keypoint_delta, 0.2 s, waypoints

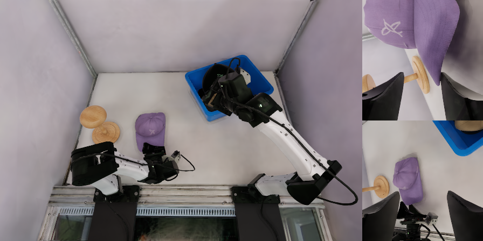R 103 631 460, -23 61 76, 84 52 -17, 65. L -183 905 384, -13 40 91, 8 91 -40, 50. Camera 965, -2 86 51, 100 3 0

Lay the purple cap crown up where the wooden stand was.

R500500501503502498496497500 L492415481513537464513543493
